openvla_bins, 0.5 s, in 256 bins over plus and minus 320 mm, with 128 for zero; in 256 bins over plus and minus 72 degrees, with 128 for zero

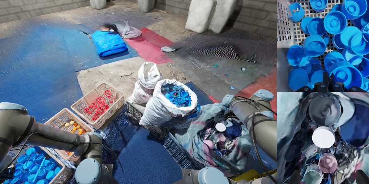R 690 226 894, -2 67 74, 88 36 -31, 87. L -821 554 784, -2 67 74, 54 -62 57, 4. Camera 1606, 1 -67 -74

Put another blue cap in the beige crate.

128 128 128 128 128 128 255 128 141 142 128 128 128 0
